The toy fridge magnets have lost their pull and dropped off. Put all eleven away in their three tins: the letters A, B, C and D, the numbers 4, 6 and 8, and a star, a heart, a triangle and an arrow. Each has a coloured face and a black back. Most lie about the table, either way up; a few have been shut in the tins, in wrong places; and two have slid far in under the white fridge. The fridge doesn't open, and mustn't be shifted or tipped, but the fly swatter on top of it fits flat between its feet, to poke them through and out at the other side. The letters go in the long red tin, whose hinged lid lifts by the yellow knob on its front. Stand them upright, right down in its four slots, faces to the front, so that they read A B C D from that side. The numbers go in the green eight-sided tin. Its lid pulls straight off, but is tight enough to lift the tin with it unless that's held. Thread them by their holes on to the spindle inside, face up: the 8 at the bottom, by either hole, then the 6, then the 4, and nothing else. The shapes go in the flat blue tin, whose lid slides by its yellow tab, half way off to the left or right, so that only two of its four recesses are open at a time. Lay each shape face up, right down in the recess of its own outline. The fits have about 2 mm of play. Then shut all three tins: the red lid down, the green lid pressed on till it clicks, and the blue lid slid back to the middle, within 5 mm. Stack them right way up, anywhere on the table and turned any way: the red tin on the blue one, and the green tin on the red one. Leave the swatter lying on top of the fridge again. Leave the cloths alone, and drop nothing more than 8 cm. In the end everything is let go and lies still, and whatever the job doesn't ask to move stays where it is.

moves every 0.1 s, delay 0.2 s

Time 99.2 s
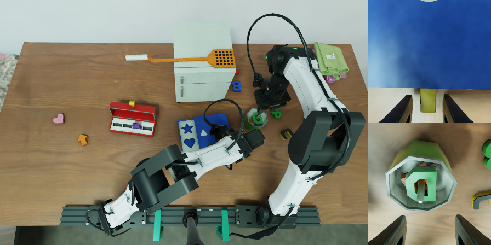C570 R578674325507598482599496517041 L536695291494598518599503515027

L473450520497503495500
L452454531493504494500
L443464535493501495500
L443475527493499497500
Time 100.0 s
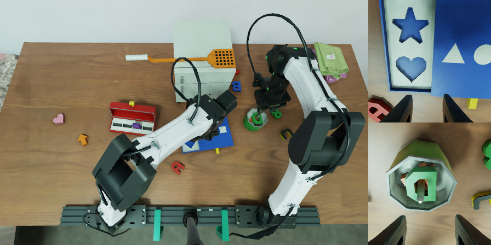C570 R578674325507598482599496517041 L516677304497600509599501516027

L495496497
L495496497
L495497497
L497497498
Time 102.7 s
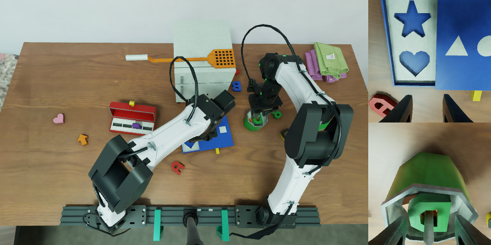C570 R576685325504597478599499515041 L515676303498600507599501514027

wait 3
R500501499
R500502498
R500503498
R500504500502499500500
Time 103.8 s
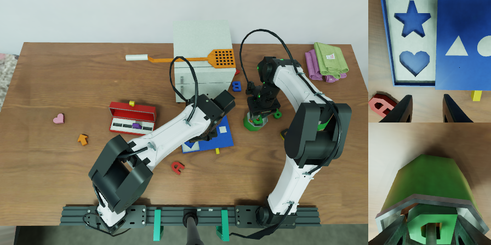C570 R575688325504598479599499516041 L515676303498600507599501514027

R500497501
R500496501
R500496501
R501496501
R500496501
R500496501
R500497501
R500497501
R500497501
R500497501
R500497501
R500498501
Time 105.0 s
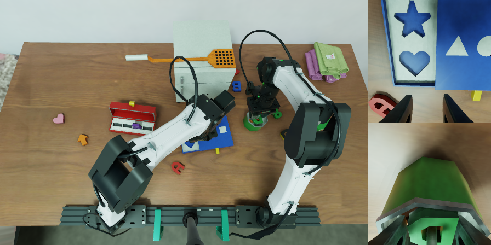C570 R575688325504598480599499516041 L515676303498600507599501514027

hold
hold
hold
R501500500500500500488 L504496501508503493509
R501500500500500500488 L508492503515506486509
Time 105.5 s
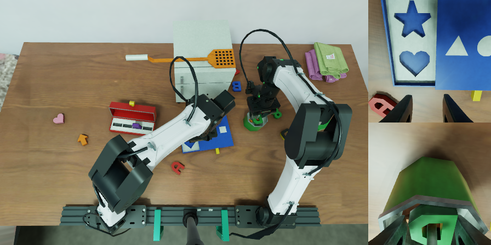C570 R575688325504598480599499516038 L515676303499600508599499514029

R501498501501500500493 L512483505524509477500
R501497503501500500494 L514478507530510473500
R501491503502501500494 L514479506533510472500
R501484503502501500504 L513483505534510473500
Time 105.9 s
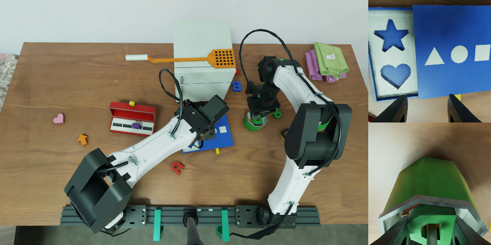C570 R575688325504598480599499517035 L519671307527590533595470506035

R501475504 L513489503534509476500
R501468504 L513493502533507478500
R501465506502501500500 L514498502529505481500
R501465506 L514501505526504484500
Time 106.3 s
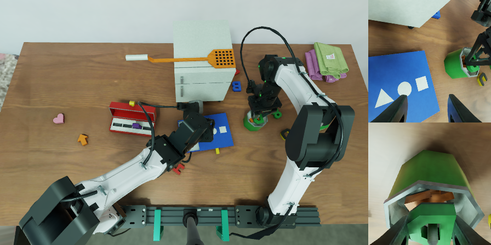C570 R575682324504598480599499517035 L526661312561548564574437477035

R501467507 L515516507513502494500
R501467506 L514525507502502502500
R501471506 L511517505499501503500
R500474505503501501500 L510504504
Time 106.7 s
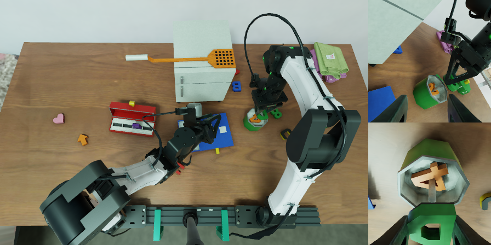C570 R575671324504598479599499517035 L530662315567524570563432462035

R489483504502511510500 L510497504
R478490504503521519500 L510497503
R465492505501533530500 L510498503
R457492504498542538500 L510498503
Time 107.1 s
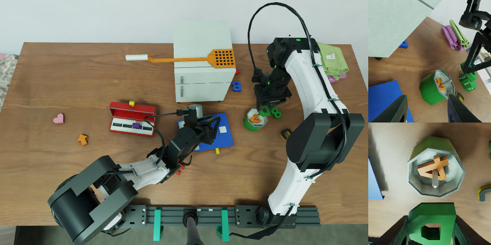C570 R570666325493598481599509509035 L530662316567524570563432462035

R454493503493545544500 L508499502
R452492502489544547500 L505500500
R451489502486542549500 L503500500
R452486502483539550500
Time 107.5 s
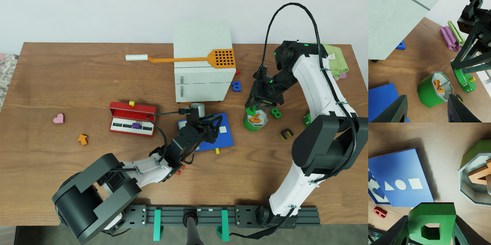C570 R559667326455589489588541475035 L532662316568523570563432461035

R460487501485531544500
R469489500486523537500
R483489500489515525500
R493488501492510516500
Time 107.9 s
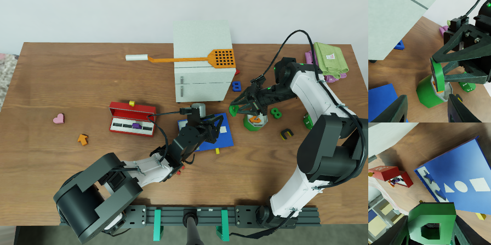C570 R544667326420561501550567445035 L532662316568523569563433461035

R499490503496507509500
R502493503497505506500
R503495502497504504500
R504497502497504503500
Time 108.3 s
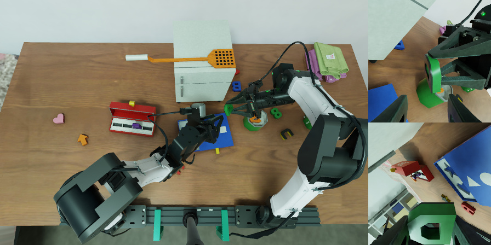C570 R542665326416554503542569441035 L532662316568523570563433461035

R504498502498503502500
R502499500
hold
hold
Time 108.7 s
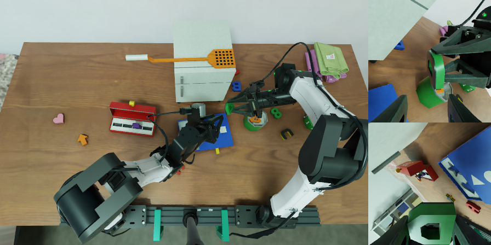C570 R543664327415552505539569439035 L532662316568523570563433461035

hold
hold
L503497502500496502500
L506494505499492503500
L510494508497487506500
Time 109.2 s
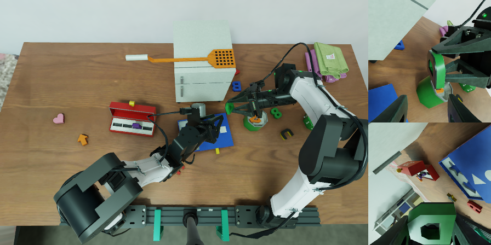C570 R543664326415552505539569438035 L533662316568524570563433461035

L511496511495483508500
L509495510496484506500
L506496508496487504500
L499499506497490502500
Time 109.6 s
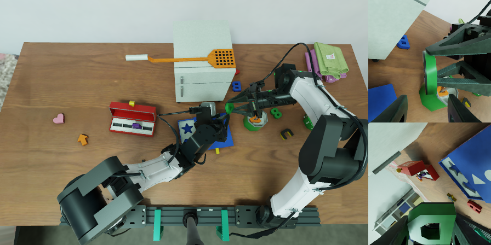C570 R543665326415552505539569438035 L539661317557533575574439471035

L497500504498493500500
L496502503499496500500
L496503502499497500500
L497503501
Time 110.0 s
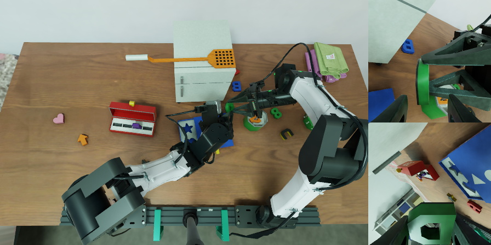C570 R543665326415552505539569438035 L540660319551535579577441476035

L497503501
L498503500
L499503500
L499502500
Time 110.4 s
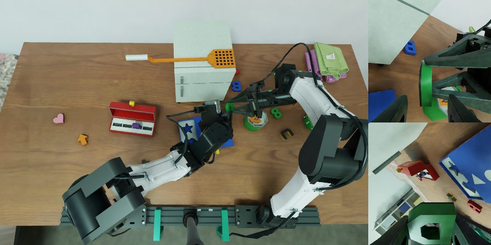C570 R543665326415552505539569438035 L539660319550535579577440478035

hold
hold
hold
L502502504
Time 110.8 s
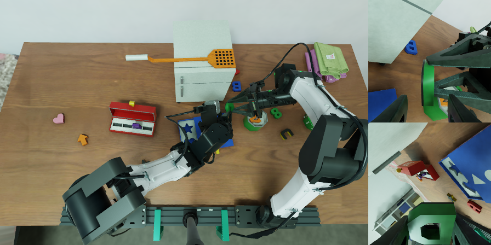C570 R543664326415552505539569438035 L539660319550535579577440478035

L504503509499501500500
L506504512
L508502513
L506501511
L505501508
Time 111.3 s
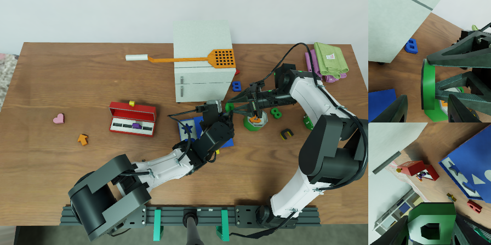C570 R543665326415552505539569438035 L541662321550537579578441479035

L503499505
L502497504
L502496504
L502495504
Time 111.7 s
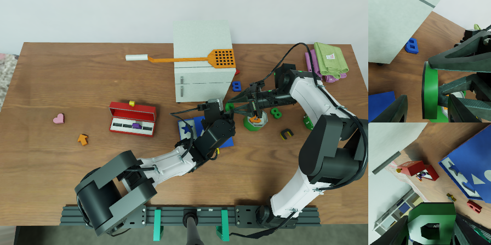C570 R543665326415552505539569438035 L542664322549537579578441479035

L501496504
L501497503
L501498502
hold
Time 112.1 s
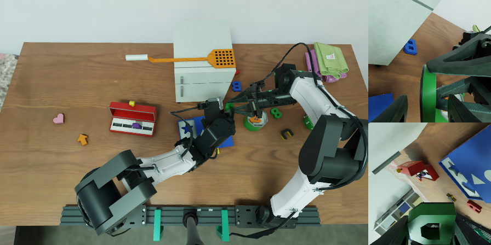C570 R543665326415552505539569438035 L542663323550537578577440479035

hold
hold
hold
L500500500501500500472
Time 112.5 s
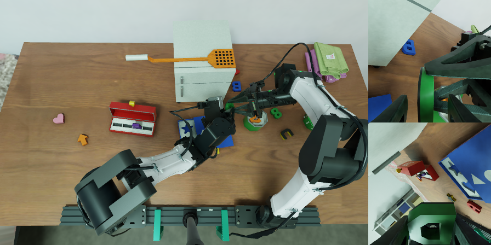C570 R543665326415552505539569438035 L542663323551536578577440478035

L500500500501500500472
L499501500500500501487
hold
hold
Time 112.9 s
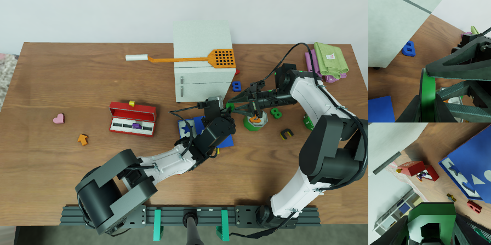C570 R543664326415552505539569438035 L542662323551536578577440478011

hold
L500500499500500500504
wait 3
R500500500500500501515
R500500501500500501515
R500500501500500500509
hold
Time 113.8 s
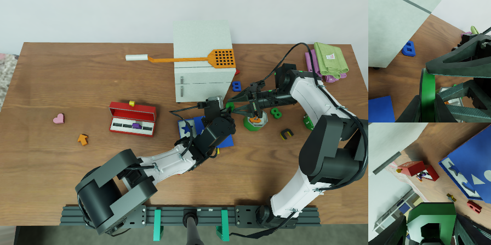C570 R543664326415552505539569438050 L542662323551536578577440478011

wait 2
R501500502
R501499503501500500500
R506497503 L499500499
R510495502502499500500 L498500498
R518491503503499500500 L496499494
R523489504505499500500 L493497490500500501500
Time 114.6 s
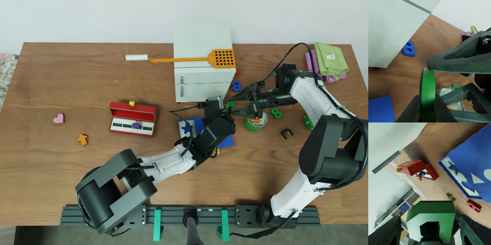C570 R544664325415552504539568438050 L542662323551536578577440478011

R521491505504499500500 L483497488502502509500
R517495504502499500500 L475494486505503516500
R510501504 L463494489510509531500
R506504504 L453498493512514544500
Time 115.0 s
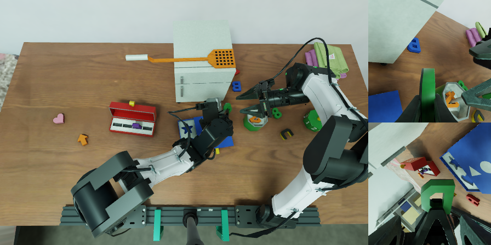C570 R550658325414551505538569439050 L538663321549540577581446477011

R504505504 L448501496512519550500
R504505504 L447500498511522551500
R504505504 L449501497508526548500
R504505504 L450503496505529547500
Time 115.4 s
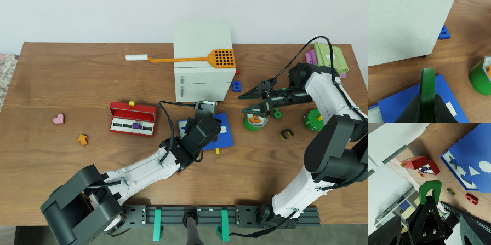C570 R551658325414551505538571440050 L522664318537558573592490461011

R503505503 L451503496502532544500
R502503502 L453501496501534541500
L456497499499537536500
L458493501498539532500
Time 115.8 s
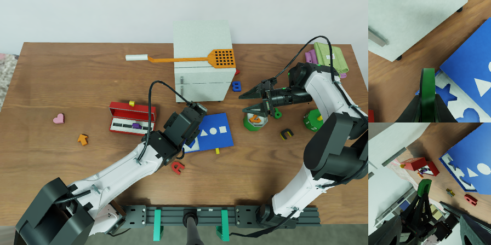C570 R552659326414551505538570440050 L499670315520578559568532434011

L459492502497541528500
L460493501495543525500
L460494501494544521500
L460494502493545517500
